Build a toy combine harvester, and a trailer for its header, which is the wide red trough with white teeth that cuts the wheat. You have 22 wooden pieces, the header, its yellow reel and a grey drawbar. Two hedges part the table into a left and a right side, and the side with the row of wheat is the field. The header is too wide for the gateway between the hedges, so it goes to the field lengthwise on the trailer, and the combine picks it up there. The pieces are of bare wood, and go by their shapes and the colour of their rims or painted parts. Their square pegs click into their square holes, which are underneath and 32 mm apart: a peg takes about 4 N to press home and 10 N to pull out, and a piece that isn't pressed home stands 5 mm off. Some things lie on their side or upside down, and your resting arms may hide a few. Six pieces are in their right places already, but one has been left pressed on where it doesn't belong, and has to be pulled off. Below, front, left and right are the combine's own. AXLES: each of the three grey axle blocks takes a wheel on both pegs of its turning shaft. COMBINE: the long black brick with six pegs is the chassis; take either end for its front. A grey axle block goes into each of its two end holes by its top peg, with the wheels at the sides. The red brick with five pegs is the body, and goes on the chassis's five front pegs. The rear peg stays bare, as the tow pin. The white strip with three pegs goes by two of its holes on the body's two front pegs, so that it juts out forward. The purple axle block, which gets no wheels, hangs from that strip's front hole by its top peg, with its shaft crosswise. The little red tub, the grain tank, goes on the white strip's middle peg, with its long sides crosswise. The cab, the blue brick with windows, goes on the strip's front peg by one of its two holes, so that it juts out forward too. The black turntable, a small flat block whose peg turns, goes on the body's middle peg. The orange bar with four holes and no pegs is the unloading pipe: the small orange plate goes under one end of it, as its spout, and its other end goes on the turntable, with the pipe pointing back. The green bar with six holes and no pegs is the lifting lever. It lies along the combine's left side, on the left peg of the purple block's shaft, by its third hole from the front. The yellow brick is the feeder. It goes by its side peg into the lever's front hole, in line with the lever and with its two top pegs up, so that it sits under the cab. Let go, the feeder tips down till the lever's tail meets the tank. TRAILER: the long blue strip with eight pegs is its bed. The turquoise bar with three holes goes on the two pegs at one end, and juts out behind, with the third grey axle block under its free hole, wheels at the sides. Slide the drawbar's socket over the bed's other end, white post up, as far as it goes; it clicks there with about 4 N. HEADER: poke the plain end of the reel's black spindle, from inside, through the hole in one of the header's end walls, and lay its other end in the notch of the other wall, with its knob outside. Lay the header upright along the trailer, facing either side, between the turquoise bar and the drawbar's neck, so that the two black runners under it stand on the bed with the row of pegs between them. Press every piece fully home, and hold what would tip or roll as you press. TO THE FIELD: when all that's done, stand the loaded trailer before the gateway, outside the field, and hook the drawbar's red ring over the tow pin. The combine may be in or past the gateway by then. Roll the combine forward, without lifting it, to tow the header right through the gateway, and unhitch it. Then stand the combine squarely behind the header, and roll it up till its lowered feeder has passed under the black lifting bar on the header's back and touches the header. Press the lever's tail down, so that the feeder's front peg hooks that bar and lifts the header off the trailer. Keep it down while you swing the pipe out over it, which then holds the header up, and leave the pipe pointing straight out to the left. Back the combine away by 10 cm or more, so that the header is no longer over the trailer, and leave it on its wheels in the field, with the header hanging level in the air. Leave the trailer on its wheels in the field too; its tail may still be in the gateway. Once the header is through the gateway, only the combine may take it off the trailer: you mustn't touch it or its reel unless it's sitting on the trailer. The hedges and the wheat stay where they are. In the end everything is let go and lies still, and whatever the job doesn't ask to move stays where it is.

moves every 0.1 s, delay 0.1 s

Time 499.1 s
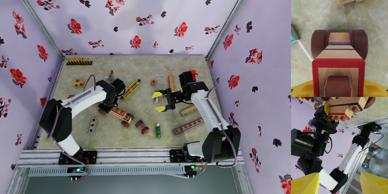C561 R511669338408539492526544414048 L447709350478597511548501588032

hold
L500509498498500500490
L501518494496500499490
L504524489494500500490
L506530485493500501490
L506531486489499500490
L507533486484499497490
L504532483484499493490
